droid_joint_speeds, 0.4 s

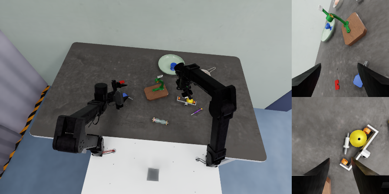R joints 27 116 95 -63 11 92, 386 -156 65, 13 -12 -98, -92 -39 -7, 43. L joints -1 69 25 16 35 78, 329 194 114, 68 -59 -43, -61 -13 -78, 70. Camera -181 40 911, 52 3 -86, 9 -100 1

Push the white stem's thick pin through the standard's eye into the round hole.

[-0.02, 0.07, 0.12, -0.13, -0.04, 0.16, 0.51, 0.00, 0.00, 0.00, 0.00, 0.00, 0.00, 0.20]
